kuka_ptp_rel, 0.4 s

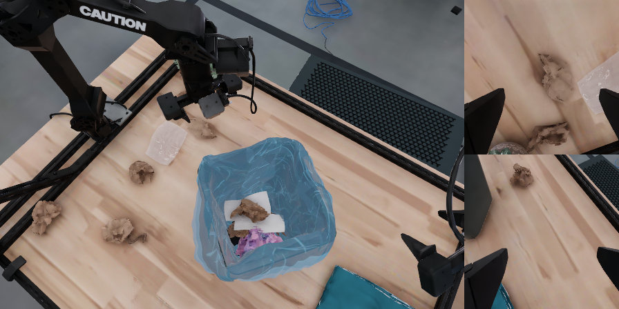R joints -49 47 46 -48 -16 -17, 153 -271 194, 30 60 -74, 89 -45 0, 79. L joints 36 92 70 -67 2 63, 160 221 112, -1 -3 -100, -88 47 0, 79. Camera -110 -60 710, 33 25 -91, 57 -82 -1

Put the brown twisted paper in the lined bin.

R: GRIP(79.5)
L: PTP_REL {A1 0.19, A2 -0.01, A3 -1.84, A4 1.67, A5 -0.85, A6 0.71}
L: GRIP(79.7)
